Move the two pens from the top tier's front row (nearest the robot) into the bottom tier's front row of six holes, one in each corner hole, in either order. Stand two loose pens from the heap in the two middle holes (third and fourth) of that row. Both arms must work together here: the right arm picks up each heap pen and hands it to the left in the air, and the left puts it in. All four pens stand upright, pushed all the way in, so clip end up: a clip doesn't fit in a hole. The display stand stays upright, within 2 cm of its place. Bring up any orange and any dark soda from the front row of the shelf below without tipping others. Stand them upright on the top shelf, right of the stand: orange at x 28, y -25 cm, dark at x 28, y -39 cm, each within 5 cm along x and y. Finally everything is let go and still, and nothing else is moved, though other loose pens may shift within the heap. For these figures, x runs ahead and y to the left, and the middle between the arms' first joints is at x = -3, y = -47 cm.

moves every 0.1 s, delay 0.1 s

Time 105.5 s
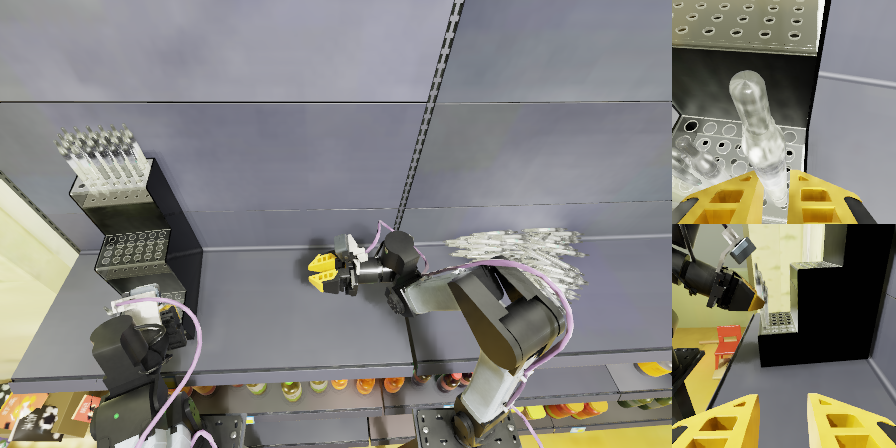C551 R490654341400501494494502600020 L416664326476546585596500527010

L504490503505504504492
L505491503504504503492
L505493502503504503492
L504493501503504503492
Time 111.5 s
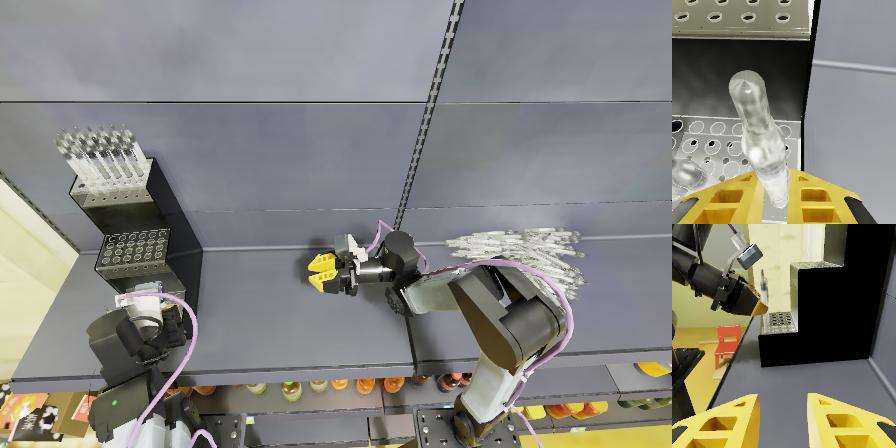C551 R490653341400501494494502600020 L416666327482551584598500521010

L499518500501499500492
L499518500
L499518500
L499517500
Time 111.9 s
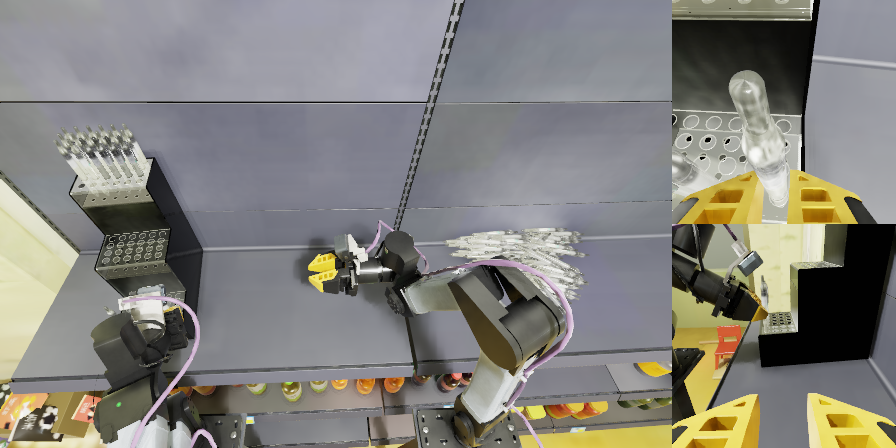C551 R490653341400501494494502600020 L416669327482551584598500521010

L499516501
L499516501
L500516501
L500515500
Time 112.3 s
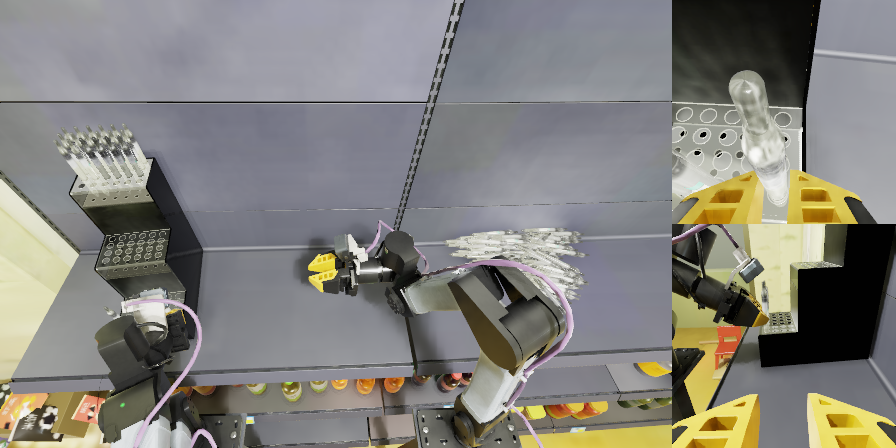C551 R490653341400501494494502600020 L416672327482551584598499521010

L499515500
L499515500
L499514501
L500510501
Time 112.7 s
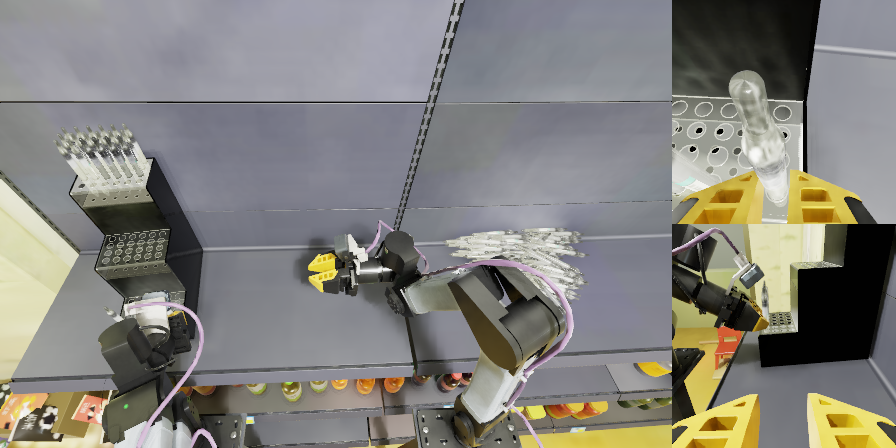C551 R490653341400501494494502600020 L416675327482551584598499521010

L500509501
L500508500
L499508500
L499508500
L500507500
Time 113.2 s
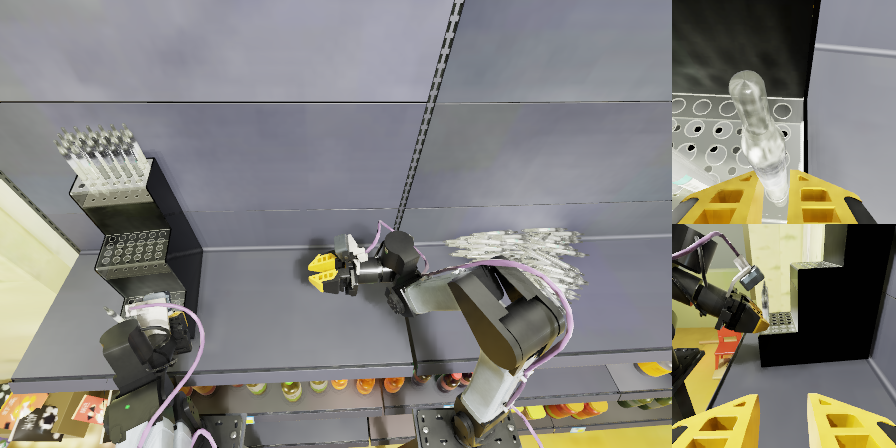C551 R490653341400501494494502600020 L416675327482551584598500521010

L500504500
L500505500
L500500500500500500492
hold
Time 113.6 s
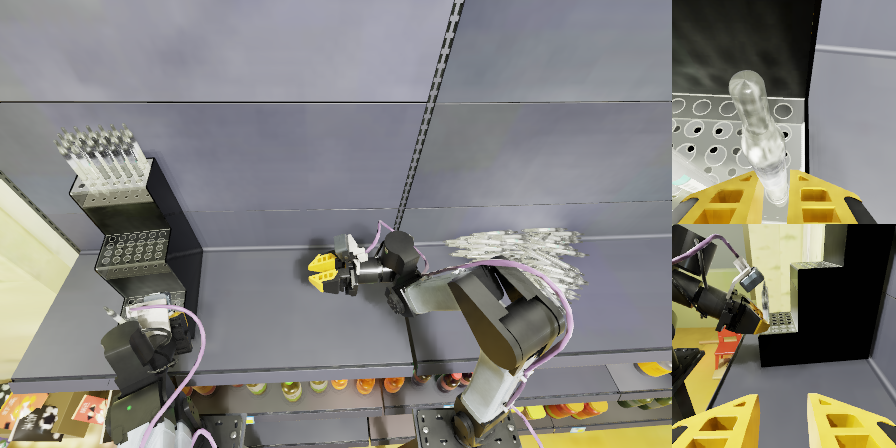C551 R490653341400501494494502600020 L416676327482550585598500521010

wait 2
R512501513500505499526 L500500500500500500522
R524501526500510498526 L500500500500500500522
R543501541500517497514 L501494492498500500517
R554501549500521496500 L503487485497500499500
